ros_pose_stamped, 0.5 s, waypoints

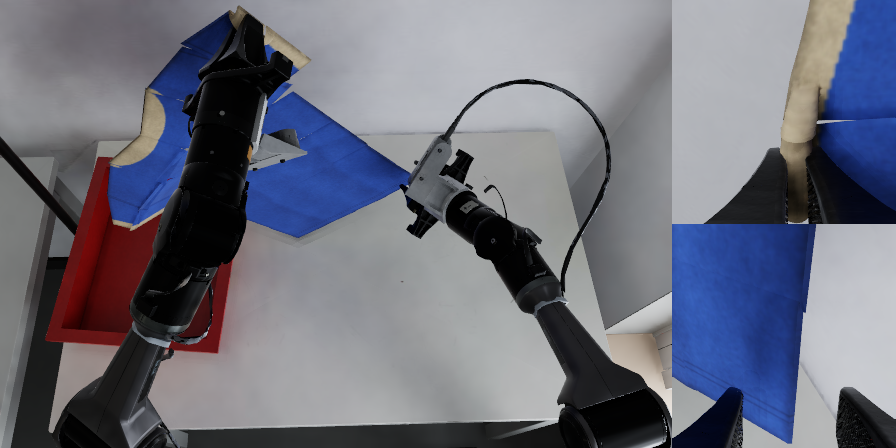R 460 -113 231, 72 43 -55, 69 -53 49, 40. L 433 107 588, 99 -14 8, 15 74 -65, 11. Camera 12 17 1035, 42 0 -91, 0 -100 0
right_pose: {position: {x: 0.4604, y: -0.1127, z: 0.2306}, orientation: {x: 0.735, y: 0.485, z: 0.473, w: 0.022}}
right_gripper: {position: 0.0401}
left_pose: {position: {x: 0.4325, y: 0.1071, z: 0.5881}, orientation: {x: -0.194, y: 0.651, z: -0.304, w: 0.668}}
left_gripper: {position: 0.0115}

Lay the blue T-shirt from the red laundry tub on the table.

right_pose: {position: {x: 0.4724, y: -0.1047, z: 0.2186}, orientation: {x: 0.741, y: 0.483, z: 0.467, w: 0.012}}
right_gripper: {position: 0.0000}
left_pose: {position: {x: 0.4331, y: 0.1068, z: 0.5881}, orientation: {x: -0.199, y: 0.651, z: -0.303, w: 0.667}}
left_gripper: {position: 0.0000}
